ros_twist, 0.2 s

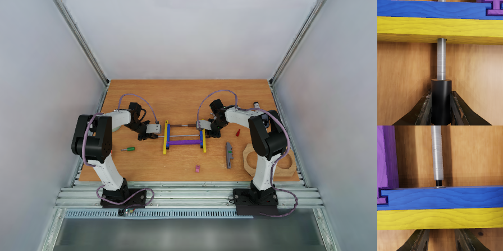R 328 -101 16, 0 37 -93, 100 -2 -1, 25. L 317 196 20, 2 -48 -88, -100 -3 -1, 18. Camera -107 4 858, 51 0 -86, 0 -100 0

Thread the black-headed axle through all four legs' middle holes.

right_twist: {linear: {x: 0.000, y: 0.000, z: 0.000}, angular: {x: 0.00, y: 0.00, z: 0.00}}
right_gripper: {position: 0.024}
left_twist: {linear: {x: 0.001, y: -0.022, z: 0.000}, angular: {x: 0.00, y: 0.00, z: 0.00}}
left_gripper: {position: 0.000}
